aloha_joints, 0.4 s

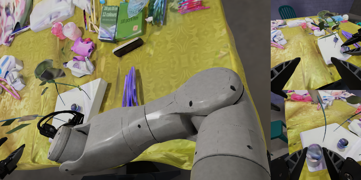R joints -31 -84 -10 -103 84 29 -46, 281 250 77, 35 64 -68, 88 -47 0, 38. L joints 130 -76 -151 -122 -7 29 -72, 249 410 142, 75 -29 -59, -36 -93 0, 82. Camera 116 -227 704, 38 34 -86, -3 -93 -37
[2.269, -1.325, -2.630, -2.129, -0.130, 0.515, -1.249, 1.00, -0.546, -1.463, -0.174, -1.790, 1.461, 0.501, -0.794, 0.46]

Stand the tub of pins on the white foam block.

[2.269, -1.325, -2.630, -2.129, -0.130, 0.515, -1.249, 1.00, -0.553, -1.469, -0.185, -1.770, 1.447, 0.489, -0.781, 0.64]
